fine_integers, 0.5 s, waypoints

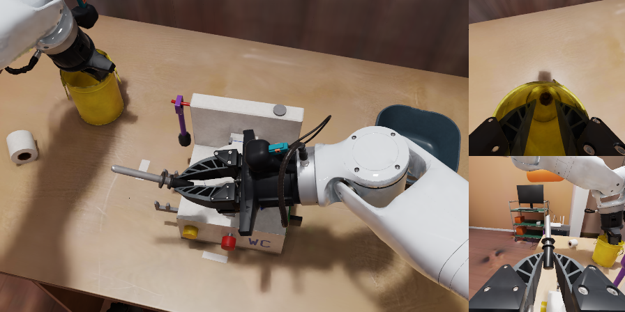R 379 81 204, -19 96 -23, 98 19 0, 15. L 613 338 88, 29 -7 -96, -19 -98 1, 31. Camera 93 -59 809, 49 12 -86, 24 -97 0
37935,8145,20378,-12134,-14758,-9643,1455,61330,33802,8752,30546,-2976,4569,3123

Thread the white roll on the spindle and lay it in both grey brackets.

37913,8137,20363,-12149,-14749,-9648,0,59747,34326,13308,30561,-2918,4599,3126
